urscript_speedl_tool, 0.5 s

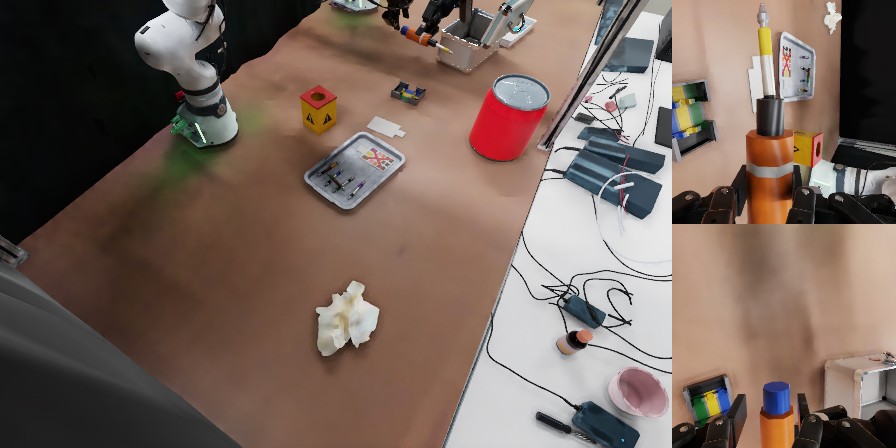R 221 632 1259, 30 89 34, 60 -45 67, 46. L 289 670 1232, -59 46 -66, -30 -89 -34, 37. Camera 868, 0 83 56, 100 0 0

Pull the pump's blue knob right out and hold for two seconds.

speedl(in_tool([-0.006, 0.000, 0.072, 0.00, 0.00, 0.00]), a=5) # right
rq_move(122) # right
speedl(in_tool([-0.001, 0.000, -0.001, 0.00, 0.00, 0.00]), a=5) # left
rq_move(255) # left
